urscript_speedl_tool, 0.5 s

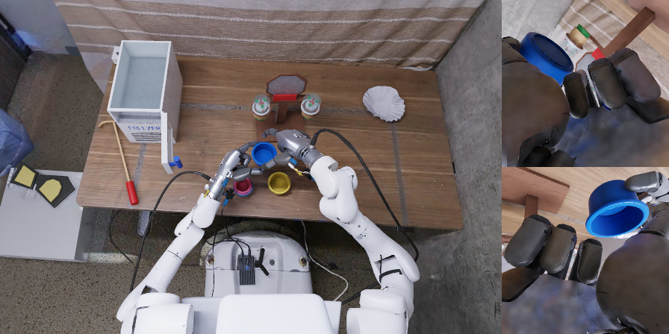R 67 964 439, -47 88 1, -8 -3 -100, 91, tips -63 -112 233, -66 -221 232, -22 -142 136, 2 -144 130, 17 -149 127. L 55 1009 440, 98 16 12, -12 0 99, 64, tips -79 134 216, -81 212 217, -40 149 120, -16 154 117, 1 158 112. Camera 1221, 1 93 38, 100 -1 0

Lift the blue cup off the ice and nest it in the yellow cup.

speedl(in_tool([0.010, 0.002, 0.025, 0.00, 0.00, 0.00]), a=5) # right
rq_move(2) # right
set_thumb([0.000, 0.000, 0.000]) # right
set_index([0.000, 0.000, 0.000]) # right
set_middle([0.000, 0.000, 0.000]) # right
set_ring([0.000, 0.000, 0.000]) # right
set_little([0.000, 0.000, 0.000]) # right
speedl(in_tool([0.000, 0.000, 0.000, 0.00, 0.00, 0.00]), a=5) # left
rq_move(128) # left
set_thumb([0.000, 0.000, 0.000]) # left
set_index([0.000, 0.000, 0.000]) # left
set_middle([0.000, 0.000, 0.000]) # left
set_ring([0.000, 0.000, 0.000]) # left
set_little([0.000, 0.000, 0.000]) # left
